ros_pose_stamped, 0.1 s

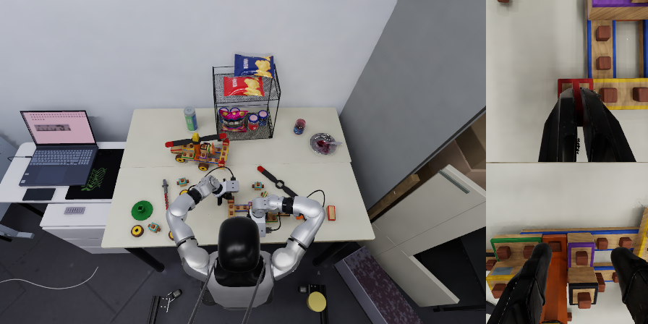R 213 -66 104, 0 3 -100, -3 100 3, 45. L 337 42 67, 2 -51 -86, -100 -4 0, 5. Camera -157 8 1169, 53 -2 -85, -1 -100 2
right_pose: {position: {x: 0.2129, y: -0.0658, z: 0.1036}, orientation: {x: -0.017, y: 1.000, z: 0.015, w: 0.001}}
right_gripper: {position: 0.0451}
left_pose: {position: {x: 0.3375, y: 0.0422, z: 0.0674}, orientation: {x: 0.695, y: -0.670, z: 0.189, w: 0.183}}
left_gripper: {position: 0.0054}

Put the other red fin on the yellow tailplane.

right_pose: {position: {x: 0.2019, y: -0.0805, z: 0.1373}, orientation: {x: 0.016, y: 0.999, z: 0.031, w: -0.010}}
right_gripper: {position: 0.0459}
left_gripper: {position: 0.0000}
